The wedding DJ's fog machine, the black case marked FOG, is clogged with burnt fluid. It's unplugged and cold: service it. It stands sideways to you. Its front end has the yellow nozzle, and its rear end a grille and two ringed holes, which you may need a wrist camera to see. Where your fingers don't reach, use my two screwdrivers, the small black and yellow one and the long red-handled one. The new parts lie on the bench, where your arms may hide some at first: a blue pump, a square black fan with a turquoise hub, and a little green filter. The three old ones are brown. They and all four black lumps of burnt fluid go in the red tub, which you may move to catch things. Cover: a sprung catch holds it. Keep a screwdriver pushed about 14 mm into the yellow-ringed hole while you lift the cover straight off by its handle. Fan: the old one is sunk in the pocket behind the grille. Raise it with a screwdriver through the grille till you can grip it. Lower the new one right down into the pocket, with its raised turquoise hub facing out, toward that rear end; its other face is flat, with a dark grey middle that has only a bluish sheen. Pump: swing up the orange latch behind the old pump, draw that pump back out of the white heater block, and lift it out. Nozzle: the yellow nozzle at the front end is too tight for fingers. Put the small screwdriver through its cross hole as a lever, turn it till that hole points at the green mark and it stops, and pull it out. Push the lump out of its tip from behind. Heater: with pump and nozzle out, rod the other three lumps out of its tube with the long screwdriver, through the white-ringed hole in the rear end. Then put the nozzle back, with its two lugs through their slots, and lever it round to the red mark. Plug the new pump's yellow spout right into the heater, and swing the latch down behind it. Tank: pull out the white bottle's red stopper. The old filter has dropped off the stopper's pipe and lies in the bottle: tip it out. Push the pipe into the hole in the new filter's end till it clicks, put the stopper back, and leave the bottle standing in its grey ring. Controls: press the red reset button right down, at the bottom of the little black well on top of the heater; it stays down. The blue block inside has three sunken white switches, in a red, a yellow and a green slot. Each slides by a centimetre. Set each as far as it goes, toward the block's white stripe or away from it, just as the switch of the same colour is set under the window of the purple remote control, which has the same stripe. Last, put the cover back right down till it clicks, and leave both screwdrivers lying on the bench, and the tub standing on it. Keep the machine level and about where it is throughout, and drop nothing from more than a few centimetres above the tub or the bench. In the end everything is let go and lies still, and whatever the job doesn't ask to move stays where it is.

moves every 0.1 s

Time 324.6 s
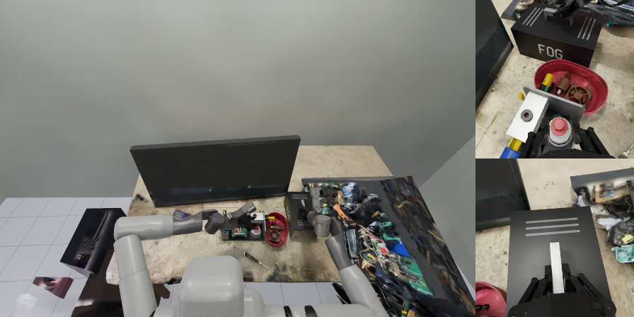C545 R597753413501564577600500499014e616717285 L530745386574558533541499409029e408680343

L478493514501499496500e479502490
L465492519501499494500e469504485
L454491522502499493500e462506479
L444491522502498493500e457508472
L437492517502498493500e455510465
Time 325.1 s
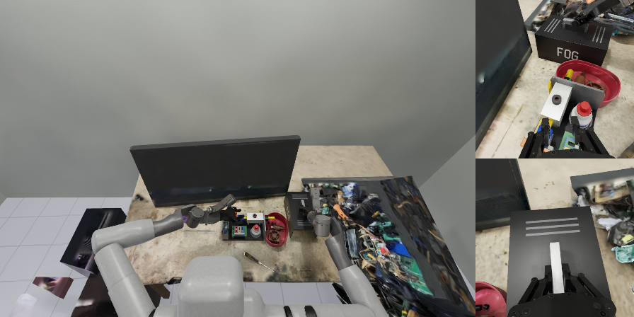C545 R597753413501564577600500499014e616717285 L509739395581547535541498409029e390683332

L431494511502499492500e454512459
L427498503502500493500e456514453
L424502495503500495500e460515448
L427505486503500496500e465515445
L432509478502501496500e472515444
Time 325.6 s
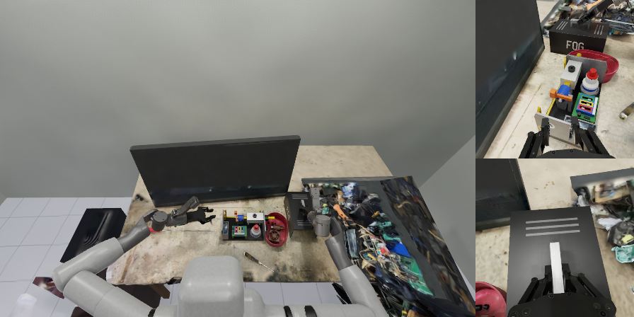C545 R597753413501564577600500499014e616717285 L474738392586537535538499408029e371689308

L438511473501501497500e478515446
L445513471501501498500e484514449
L455513470501501499500e490512454
L464513472500501500500e494510462
L475511477e497507472
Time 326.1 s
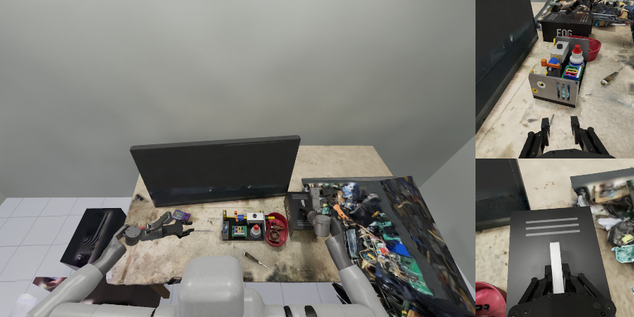C545 R597753413501564577600500499014e616717285 L450743378588534533535500406029e364695285

L485506487500501499500e499504484
L494503494e500501495
L497502500
L499502500
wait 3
R500491500
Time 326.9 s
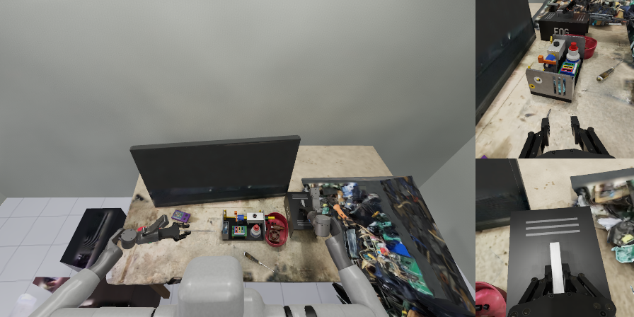C545 R597753413501565576600500499014e617716285 L448744376589533532534500406029e364696282

R500481500
R500466501
R500458501
R493457500501496500490e506478504
R486461499501493500490e507473502
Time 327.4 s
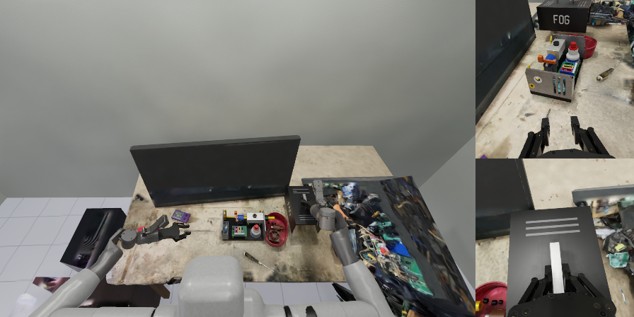C545 R595738413499565576600501501014e618712287 L448744376589533532534500406029e364696282

R478470495501488499490
R470476494501485499490
R468483492500484499490
R467484493500483500490e502487501
R477490495500488500490e502486500
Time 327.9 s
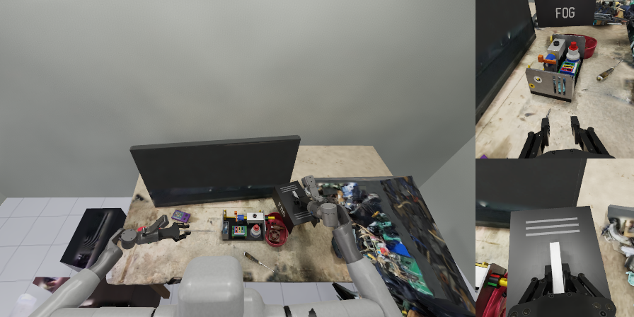C545 R580726409478564574596500529014e619704288 L448744376589533532534500406029e364696282

R479489496501489499490
R472488494501486499490
R476491495500489500490
R475492495500488500490
R469492493500484500490e499496509
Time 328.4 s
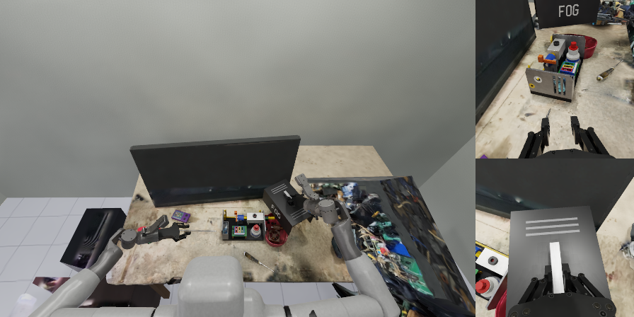C545 R567721406463564567587498550014e619704291 L448744376589533532534500406029e364696282

R477494495500489501490e500493506
R480494496501489500490
R472495494500485500490
R477497496500489501490
R477498496500489501490
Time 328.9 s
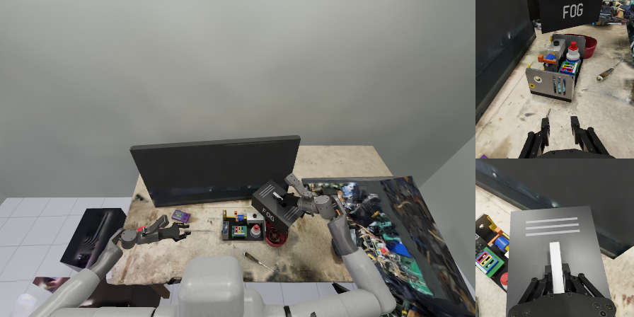C545 R555719403449563558574497568014e618703296 L448744376589533532534500406029e364696282

R471500494500485500490
R476499496500489501490
R477500496500489500490e497496512
R471501494500485499490e495496517
R477500495500489500490
